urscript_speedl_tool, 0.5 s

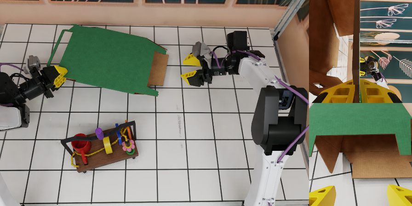R 141 747 495, -91 39 14, 17 3 99, 53. L -256 734 463, 81 1 59, -1 -100 3, 3. Camera 859, 4 90 44, 100 -5 0

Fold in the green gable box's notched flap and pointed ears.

speedl(in_tool([-0.042, -0.123, 0.048, -0.09, -0.01, -0.61]), a=5) # right
rq_move(201) # right
speedl(in_tool([0.002, 0.001, 0.000, 0.00, 0.01, 0.00]), a=5) # left
rq_move(255) # left
